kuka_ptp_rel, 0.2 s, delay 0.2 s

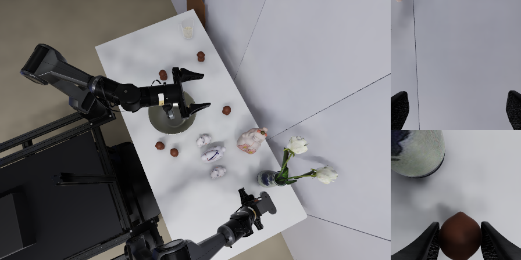R joints -8 114 -68 9 18 -16, 463 -350 61, 48 1 -88, 1 -100 0, 36. L joints -45 89 -74 81 33 92, 408 65 375, 95 -20 -23, 21 98 1, 87. Camera 279 -163 953, 10 21 -97, 91 -41 0

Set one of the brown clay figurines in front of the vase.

R: PTP_REL {A1 -0.15, A2 0.10, A3 -0.05, A4 0.91, A5 0.03, A6 -0.92}
R: GRIP(55.3)
L: GRIP(88.3)
